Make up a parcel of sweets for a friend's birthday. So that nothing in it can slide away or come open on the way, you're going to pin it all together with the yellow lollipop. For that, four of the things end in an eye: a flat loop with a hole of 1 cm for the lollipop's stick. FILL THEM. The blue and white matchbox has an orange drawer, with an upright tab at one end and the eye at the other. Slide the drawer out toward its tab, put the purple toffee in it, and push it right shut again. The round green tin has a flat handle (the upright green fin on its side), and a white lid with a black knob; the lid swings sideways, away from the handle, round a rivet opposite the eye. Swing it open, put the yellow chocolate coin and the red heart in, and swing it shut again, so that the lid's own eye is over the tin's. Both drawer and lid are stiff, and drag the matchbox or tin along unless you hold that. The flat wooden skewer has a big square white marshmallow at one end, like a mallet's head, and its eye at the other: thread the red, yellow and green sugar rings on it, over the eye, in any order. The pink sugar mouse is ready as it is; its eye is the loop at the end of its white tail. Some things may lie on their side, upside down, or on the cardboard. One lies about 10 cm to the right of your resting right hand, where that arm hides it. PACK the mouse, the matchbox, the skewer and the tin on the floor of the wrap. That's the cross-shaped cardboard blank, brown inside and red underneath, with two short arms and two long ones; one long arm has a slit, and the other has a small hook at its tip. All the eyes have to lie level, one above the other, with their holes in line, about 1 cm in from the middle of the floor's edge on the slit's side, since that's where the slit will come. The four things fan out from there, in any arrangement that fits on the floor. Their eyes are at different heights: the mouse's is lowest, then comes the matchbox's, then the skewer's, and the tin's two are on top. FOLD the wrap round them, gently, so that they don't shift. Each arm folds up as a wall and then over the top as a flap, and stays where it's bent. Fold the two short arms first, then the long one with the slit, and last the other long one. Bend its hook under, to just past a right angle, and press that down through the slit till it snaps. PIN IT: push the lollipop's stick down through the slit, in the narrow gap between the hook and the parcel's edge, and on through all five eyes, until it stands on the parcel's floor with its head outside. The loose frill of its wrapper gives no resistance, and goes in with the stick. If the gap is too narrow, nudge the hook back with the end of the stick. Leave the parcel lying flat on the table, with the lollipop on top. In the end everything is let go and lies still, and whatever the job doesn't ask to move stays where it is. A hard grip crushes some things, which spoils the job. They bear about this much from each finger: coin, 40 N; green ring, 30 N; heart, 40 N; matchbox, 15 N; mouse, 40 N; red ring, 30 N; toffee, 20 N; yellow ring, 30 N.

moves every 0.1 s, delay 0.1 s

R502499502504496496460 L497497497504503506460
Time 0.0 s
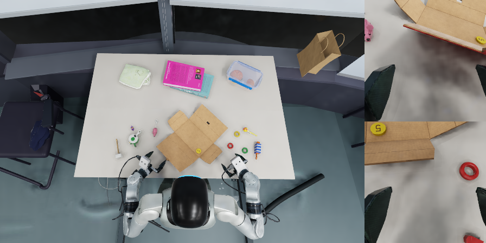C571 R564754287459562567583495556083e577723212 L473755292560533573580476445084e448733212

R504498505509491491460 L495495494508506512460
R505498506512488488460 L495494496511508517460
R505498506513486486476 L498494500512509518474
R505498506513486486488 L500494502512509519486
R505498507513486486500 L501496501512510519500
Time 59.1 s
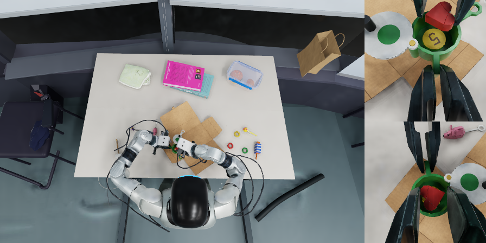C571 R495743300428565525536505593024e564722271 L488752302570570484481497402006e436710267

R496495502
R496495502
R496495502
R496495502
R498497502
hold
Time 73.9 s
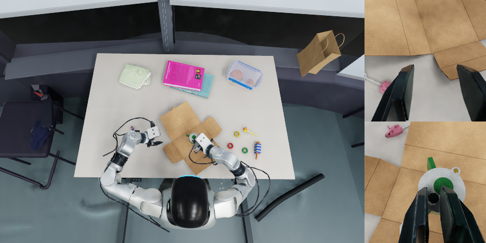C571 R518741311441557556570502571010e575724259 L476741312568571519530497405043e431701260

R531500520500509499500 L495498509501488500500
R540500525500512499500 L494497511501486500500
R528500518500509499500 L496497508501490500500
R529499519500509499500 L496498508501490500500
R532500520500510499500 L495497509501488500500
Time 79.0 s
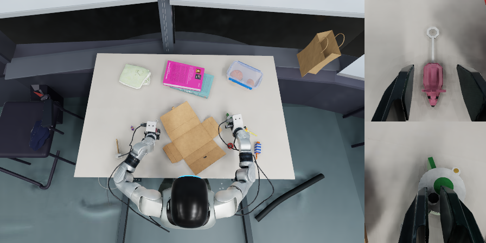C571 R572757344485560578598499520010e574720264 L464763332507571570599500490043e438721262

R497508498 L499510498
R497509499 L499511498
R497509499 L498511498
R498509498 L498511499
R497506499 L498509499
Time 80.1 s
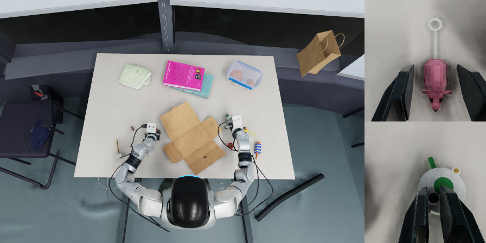C571 R572760344485560578598500519010e573721264 L464768332507571570600500490043e439723262

R498503498 L499502499
R499503499
R499502499
R499503499
R500502499
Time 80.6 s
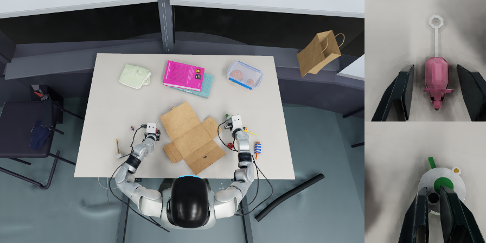C571 R571760344484560578598500520010e573721264 L464769332507572569600500490043e439723261

R500502499
R500502499
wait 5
L500499500500501500467
L500500500500501500467
L500500500500501500478
L500500500500500501484
L500500500500500500484
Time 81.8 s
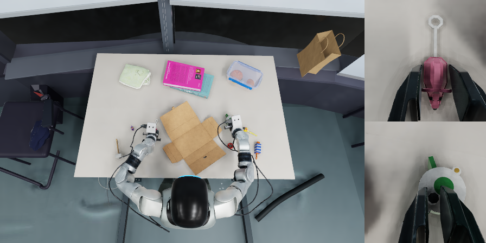C571 R571760344484560578598500520010e573721264 L464768332508572569599499489026e438723261

L500500500500500500484
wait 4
R500500500500500500540 L500485500
R500500500500500500540 L500470499
R499499500500499500537 L502459500
R499499501500500500517 L507456499500505498490
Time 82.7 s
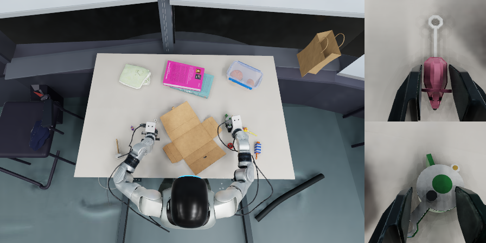C571 R571761343484561577598500520046e573721264 L463763332506572569599502489026e437720262

R500497502501500499506 L508457498500509498490
R501497502 L507460497499510499490
R500486501 L520463489499514498490
R501476501 L532465481499518498490
R509477490499503500500 L538476476499519498490e500497501
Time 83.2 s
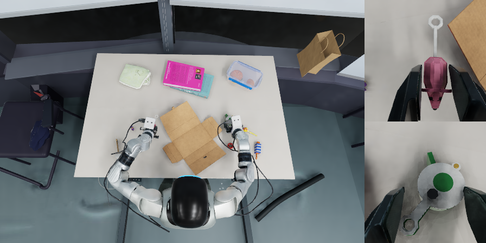C571 R571760343484562577598499520057e574721263 L466746330515572568597502476026e434712263

R519484480497506501500 L538487476499518498490e503505502
R524489473497507502500 L536494478500516499490
R524490473497508502500 L533495478500515500490
R525489473497508501500 L535497477500515499490
R524488474497508501500 L535498477500515499490
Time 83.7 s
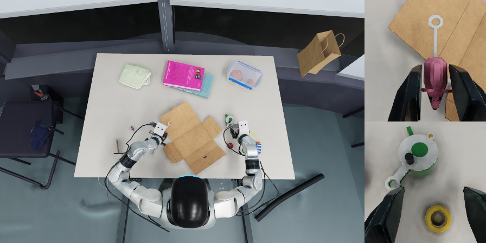C571 R580758331492569572599501511057e581719255 L481741320532572561588501452026e435712265

R526488474497508501500 L536499477499515499490
R526489473497508501500 L536499477499515499490
R528489473497509501500 L535500476498515499490
R527489473497509501500 L534502476499515500490
R528489474497509501500 L534503476499515500490
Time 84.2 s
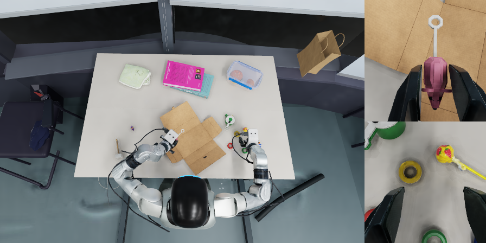C571 R591757317500576565600501499057e586716245 L496740311545572553575501434026e438714268

R528489473497509500500 L534504476499515500490
R529489473497509500500 L530511478498515500490
R528489474497508500500 L527518480498515500490
R527489477497508500500 L522521484499514500490
R520490485499506500500 L514516490500510501490
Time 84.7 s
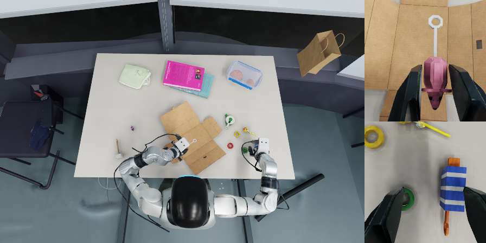C571 R603756303508582557599500486057e589711237 L509744301556572540559499419026e444718271

R512491494501504500500 L507517495500506501490
R506493500 L503519498
R504494502 L502520499
R504495501 L502515500
R504495501 L502511500
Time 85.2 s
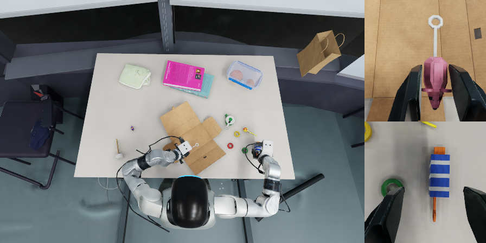C571 R606755300510583556598501482057e589710235 L511752299558573536553500415026e445722270

R504495501 L502509500500501499490
R503495502 L503509499
R502497501 L503509499
R501498501 L503509499500501499490
L503508499
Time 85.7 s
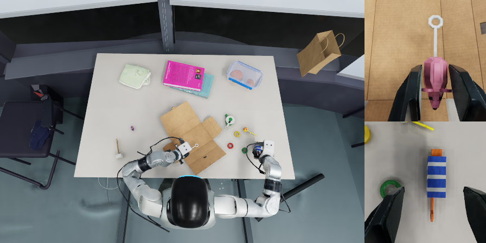C571 R607754300510582556598501481057e589709234 L511757299558573536552500415026e445724268

L502505499
L502502499
L502500499
L502500498
L502500498
L502500498
L502500498
L502500498
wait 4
R506505495 L501506500
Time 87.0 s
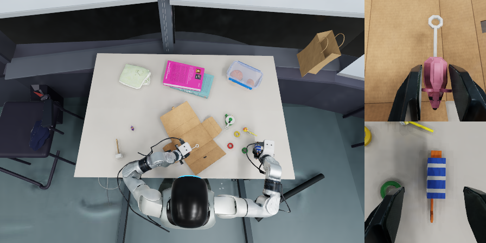C571 R607754300510582557598501481057e589709234 L512758299559572536552500414026e445725267

R511509490 L502512500
R514514493 L501516501
R513516500 L499517502
R508520507 L499517502
R506523509 L500517502
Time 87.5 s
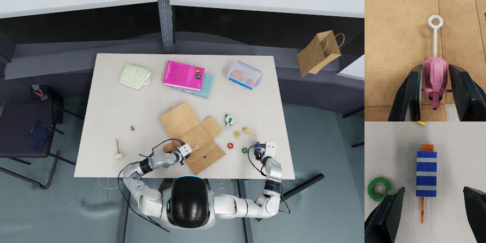C571 R610758299510581557598501481057e589710234 L512763298559573535552499414026e445727266

R504524510 L500511502
R505525509 L499506502
R504519503 L499502502
R503512499 L499501502
R507505496
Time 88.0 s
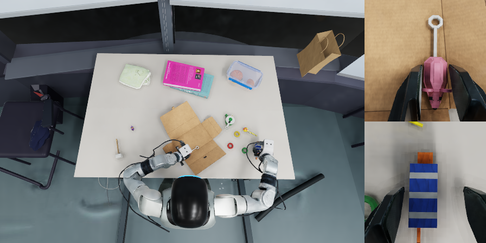C571 R612765303510581557598501481057e587714241 L513767298559572535552499414026e446728264

R510503497
R514502497
R517501497
R512500496
R507500495
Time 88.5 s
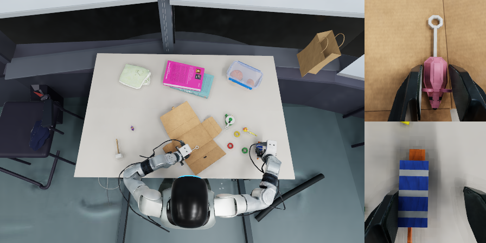C571 R616766303510581557598502481057e587714242 L512767299559572535552500414026e446728264

R494497501
R485494506
R478491510
R476490510
R480492506
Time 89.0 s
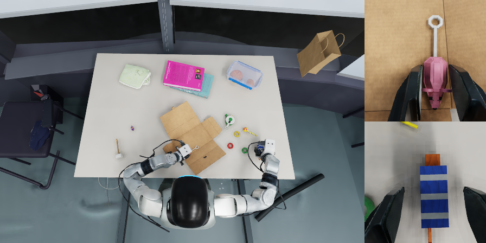C571 R612764304510582557598501481057e587713241 L512767299559573535552500414026e446728265

R483495503
R485497500
R485497500
R485498500
R485497500
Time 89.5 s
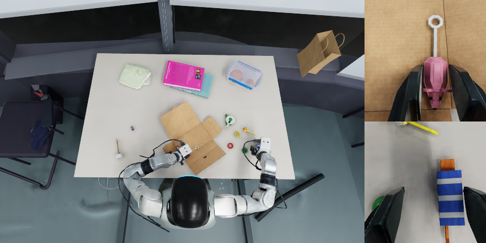C571 R606761305511582556598500481057e587714240 L512767299559572536552500414026e446728265

R485498500
R485497499
R485497500
R486497499
R490492496
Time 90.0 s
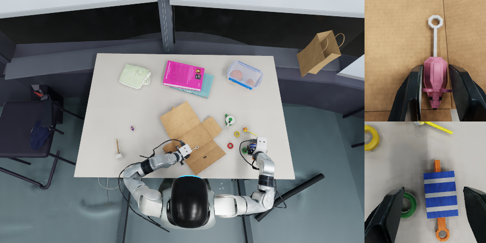C571 R601760305511582556598500481057e587715239 L512767299559572536552500414026e446728265

R494488491
R502489497499500501500
R508492505499500500500
R511498508498501500500
R508504502497501500500
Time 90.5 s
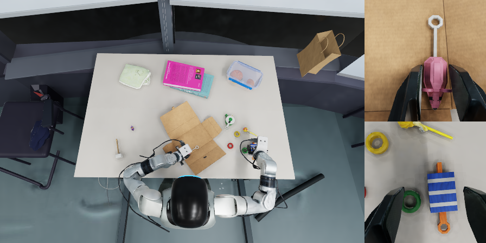C571 R600756305510582556598501481057e588713239 L512767299559572536552500414026e446728265

R508504501
R507502502498500500500
R509501504
R509501504498500499500
R509502504
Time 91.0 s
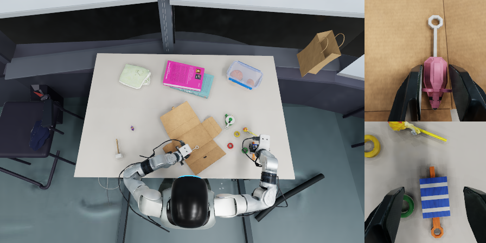C571 R603756306509584554598502481057e588711242 L512767299559572536552500414026e446728265

R507501503
R505502501
R503501500
hold
hold
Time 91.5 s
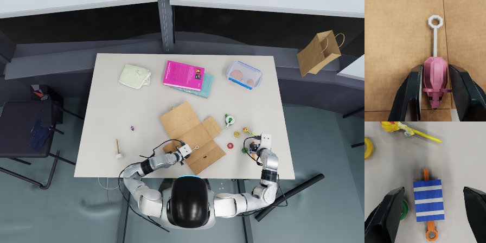C571 R605757307510585553598501481057e588711244 L512767299559572536552500414026e446728265

hold
R499510499499494500500 L500500500500501500514
R496520498499489500500 L500500499500501500507
R497528497499490499500
R498530497500494499500
R497524498
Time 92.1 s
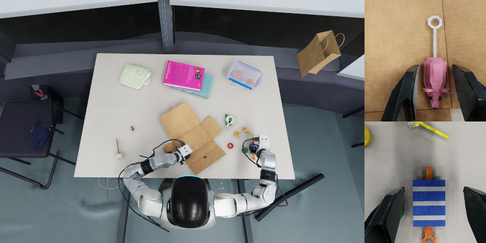C571 R605763307505585553599500490057e588711244 L512767299559573535551500414033e446728265

R499513498 L500493500
R500505499 L500488500
R498503499 L500485499
R498503498 L500489499
R498503499 L500491499
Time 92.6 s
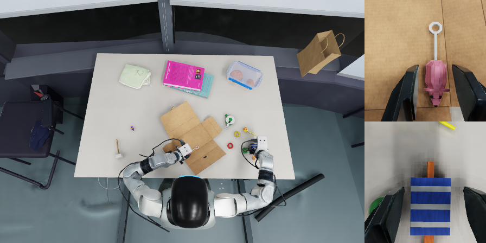C571 R605766307505584553600500491057e587714244 L512764299559572536551501414033e445727266

R498502499 L500492499
R498502500 L500491499
L500491499
L500490500
L500491500
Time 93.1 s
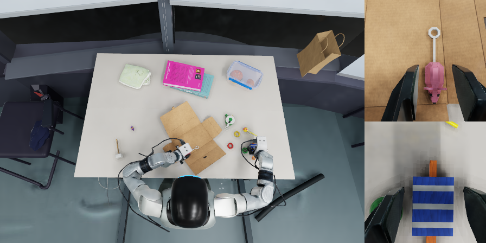C571 R604767306504585553600500491057e587714244 L512760299559572536551501414033e445726267

L500495499
L500498499
hold
hold
R500500500500500500495
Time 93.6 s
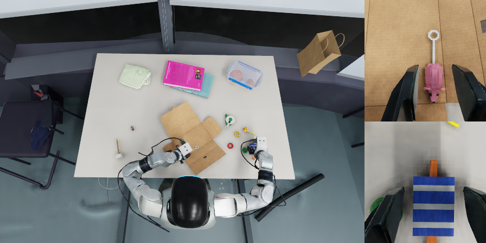C571 R604767306504585553600501491057e587714244 L512759299559572535551501414033e446725267

R500499500500500500495
R500499500500500500491
R500500500500500500491
R500499500500500500491
R500499500500500500491
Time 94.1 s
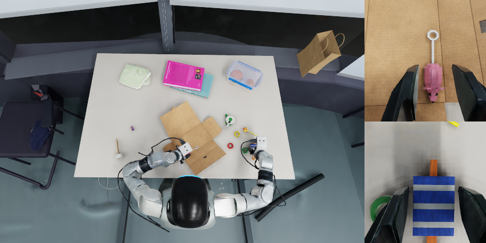C571 R604767306504585553600501491045e587714244 L512759299559572535551500414033e446725267

R500499500500500500491
R501499500500500500491
R501499500500500500494
hold
hold
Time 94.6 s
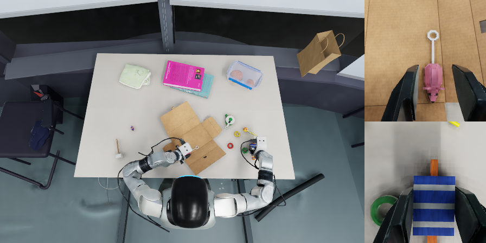C571 R604767306504585553600501492036e587714244 L512759299559572535551500414033e446725267

hold
R501500500500500500506
hold
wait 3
R500485501 L494496497500504498493
R500470500 L488493494501508496493
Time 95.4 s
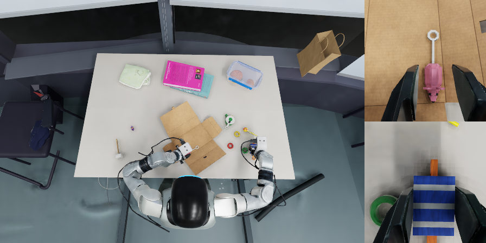C571 R604767306504585553600500492036e587713244 L512759299560573534550500414032e445725267

R498459500 L486490492502511495500
R496472500 L494491494503508495500
R495473500500498502500 L494491494502509495500
R495468500500495502500 L491490493502510494500
R496459501501492502500 L485490493503511495500
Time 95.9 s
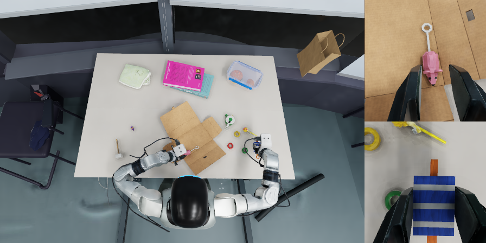C571 R605753306504585553600499493036e589706243 L506756296567569527540497408027e437719262

R488461499501488503500 L486488492503513493500
R482464497501485504500 L485487491503514493500
R479469496501485503500 L486488493503512494500
R471477496502485503500 L485488493503512494500
R462485495502484503500 L485488492503513494500
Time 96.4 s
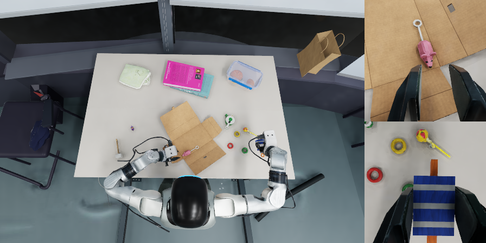C571 R601737305494584553599501511036e590695242 L499752292577562516523496403027e430712255

R459488496502484504500 L483489493503512494500
R457488498504484504500 L484489493503512494500
R457492495503484503500 L483489493503512494500
R459496494503485503500 L483490493503512495500
R459497494502485503500 L488493496502507497500
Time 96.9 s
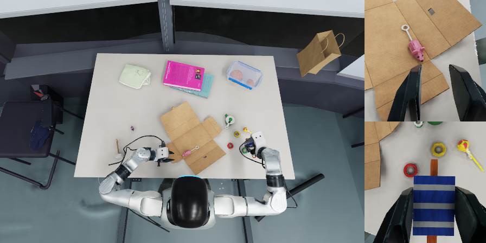C571 R584734303478583551594504535036e590694238 L492747289584554503506497400027e428708250

R459498493502485503500 L494497498502503499500
R460499492501485503500 L497500499
R459499492502485503500 L498501499
R459500491501485503500 L498501500
R460502490500485503500 L497502499
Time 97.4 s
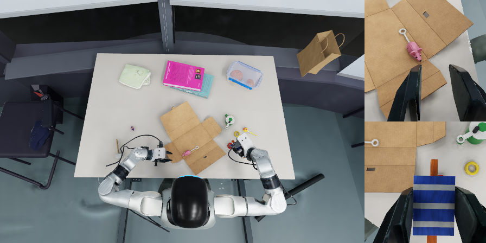C571 R567733301465581547583504556036e590695238 L491745288585552500501499400027e427707249

R460503490500485503500 L498502499
R459503490500485503500
R461503490499485503500
R460504489498485503500
R459506488498485503500
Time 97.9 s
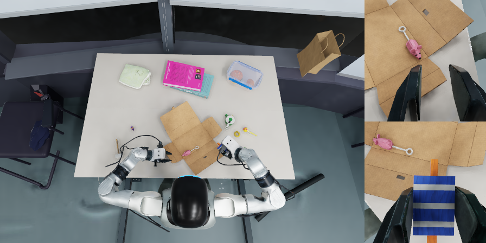C571 R549731298453579539567503574036e589695243 L490746288585553500501499400027e427707249

R461508486497486503500
R462509485497486502500
R461507486497485501500
R462506487498485501500
R463507487497485501500
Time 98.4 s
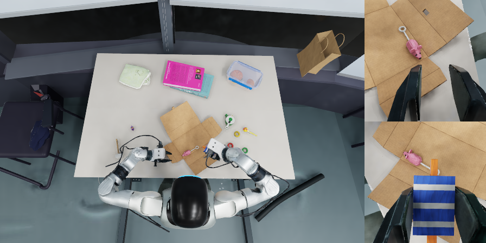C571 R532731295442576529547503588036e587700253 L490746288585553500501499400027e427707249

R462507487498485501500
R462504489498485501500
R463506488498485500500
R462508489498484500500
R464508491499486501500
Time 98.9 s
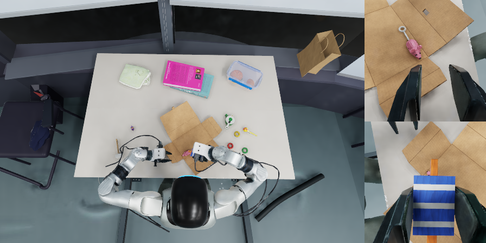C571 R515732290436575513525504597036e579704266 L490746288585553500501499400027e427707249

R469517494500486501500
R472525493500485501500e484512510
R475526495502485502500
R484526497501490501500
R491523499501494501500
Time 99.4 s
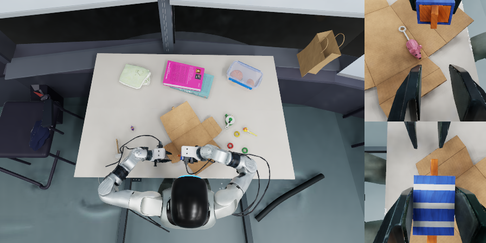C571 R503741288433575501505504600036e572709272 L490746288585553500501499400027e427707249

R495521498500497501500
R495516498500497501500
R494512498
R495509498
R495508498
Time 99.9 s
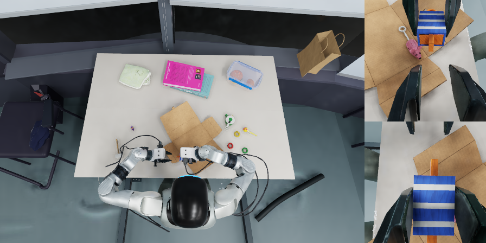C571 R503749289434575499502504600036e572712271 L490746288585553500501499400027e427707249

R495507498
R495507498
R495507497
R495504497
R494501498500498502500
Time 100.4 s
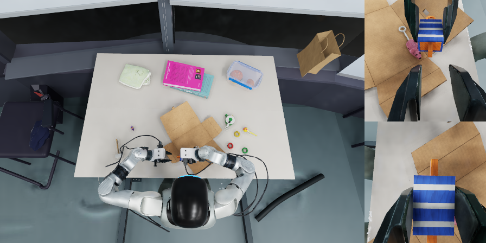C571 R503753289434575499502503600036e572714270 L490746288585553500501499400027e427707249

R494499497500498502500
R494499497
R495498497
R495498497
R496498498
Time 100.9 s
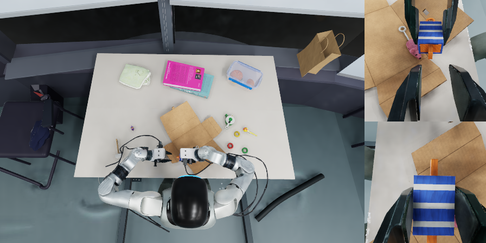C571 R502753288433575498501503600036e571714270 L490746288585553500501499400027e427707249

R498499499
hold
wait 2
L505504501499500499500
L510509502499501497500
L509509502
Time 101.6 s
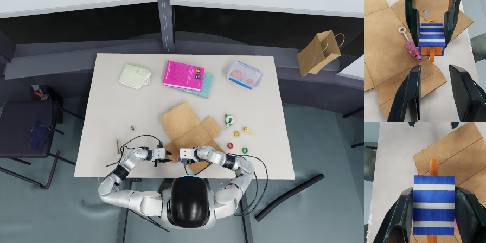C571 R502753288433574498500503600036e571715270 L491746288586552500501499400027e428708249

L507510501499500499500
L508508501499500499500
L510508501
L506506501
L505504500
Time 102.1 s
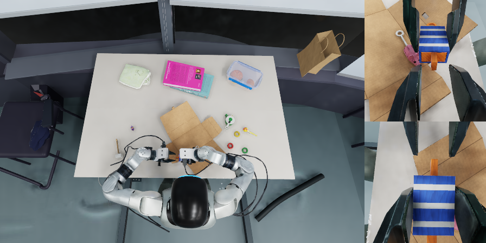C571 R501753288433574498500503600036e571715270 L495750289587549498500497400027e429713251

L507503500500501499500
L509503500
L509504500
L507504500
L505503499
